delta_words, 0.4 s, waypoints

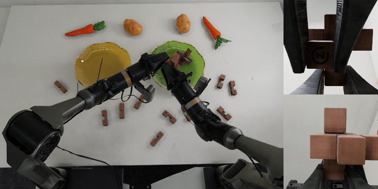R 77 595 324, -53 -2 85, 1 100 3, 17. L 72 606 366, 86 1 51, 0 100 -1, 18. Camera 850, 0 93 37, 100 0 0

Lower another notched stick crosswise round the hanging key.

R right 2 down 10 cw 1 tipleft 1 close 14 L right 2 near 2 tipaway 0 close 16
